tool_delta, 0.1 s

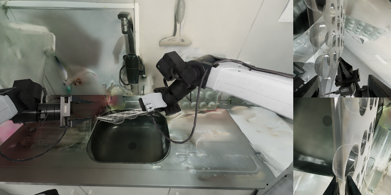R 42 330 357, -39 86 31, -38 -46 80, 10. L -211 310 331, 83 35 45, -6 -73 68, 55. Camera 693, 0 60 80, 100 -1 0

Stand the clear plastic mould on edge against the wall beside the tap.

R500500500500500500490 L502478506490500503501
